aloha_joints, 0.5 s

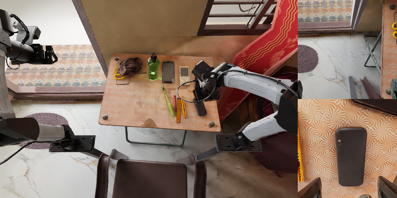R joints 40 88 57 -58 0 29, 198 -237 74, 2 0 -100, 19 -98 0, 61. L joints 13 78 99 -85 6 12, 274 444 313, 45 -1 -89, -1 -100 0, 98. Camera -151 22 843, 42 1 -91, 0 -100 -1
[0.224, 1.353, 1.721, -1.482, 0.108, 0.204, 1.00, 0.695, 1.539, 1.001, -1.016, 0.007, 0.500, 0.62]

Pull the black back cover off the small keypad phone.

[0.224, 1.353, 1.721, -1.482, 0.108, 0.204, 1.00, 0.696, 1.543, 0.994, -1.034, 0.003, 0.512, 0.61]
